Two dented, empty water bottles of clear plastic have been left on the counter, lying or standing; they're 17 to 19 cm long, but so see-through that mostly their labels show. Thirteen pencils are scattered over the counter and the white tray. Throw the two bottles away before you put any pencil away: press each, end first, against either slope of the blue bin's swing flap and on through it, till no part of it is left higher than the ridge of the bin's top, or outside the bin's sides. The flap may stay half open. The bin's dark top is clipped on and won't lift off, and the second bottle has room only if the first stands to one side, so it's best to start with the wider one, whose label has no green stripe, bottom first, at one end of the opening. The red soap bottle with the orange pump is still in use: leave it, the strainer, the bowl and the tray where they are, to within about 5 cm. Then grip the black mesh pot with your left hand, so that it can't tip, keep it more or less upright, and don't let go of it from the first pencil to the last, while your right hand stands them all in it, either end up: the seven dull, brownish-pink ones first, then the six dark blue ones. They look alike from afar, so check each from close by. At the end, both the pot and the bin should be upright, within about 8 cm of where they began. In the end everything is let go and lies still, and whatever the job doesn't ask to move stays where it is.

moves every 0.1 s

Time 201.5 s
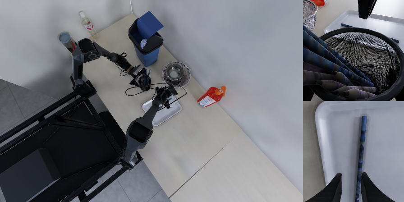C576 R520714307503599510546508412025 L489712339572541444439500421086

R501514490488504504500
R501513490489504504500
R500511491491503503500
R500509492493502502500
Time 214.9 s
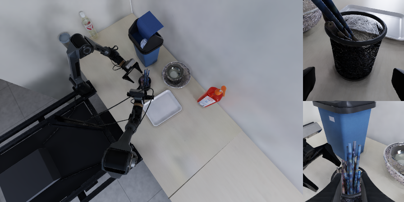C576 R487681322515527595599500485025 L475710349572543445439498420096

L494492503
L494492504
L496492503
L498493501
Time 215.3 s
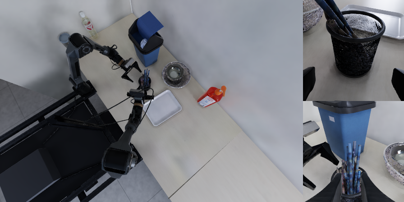C576 R487681322515527595599500485025 L474710351572543445439499421096

L499493500
L499493500
L499493500
L500494500
L500495499
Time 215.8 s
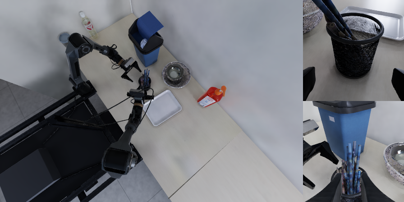C576 R487681322515527595599500485025 L473709350572542444439499421096

L500497499
hold
hold
hold
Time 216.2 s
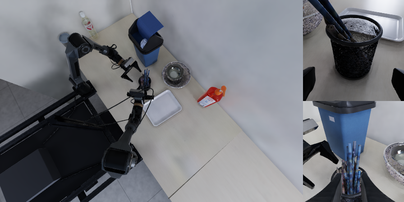C576 R487681322515527595599500485025 L473708350572541444439499421096

hold
hold
hold
hold
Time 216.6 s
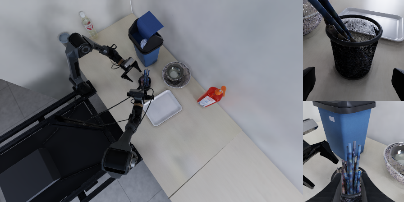C576 R487681322515527595599500485025 L473708350572541444439499421096

hold
hold
hold
hold
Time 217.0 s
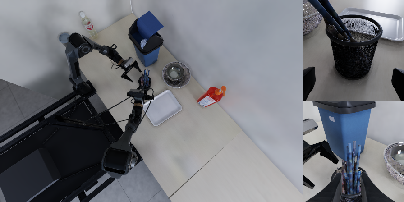C576 R487681322515527595599500485025 L473708350572541444439499421096

hold
hold
hold
hold
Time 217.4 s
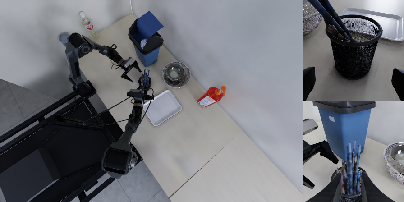C576 R487681322515527595599500485025 L473708350572541444439499421096

done
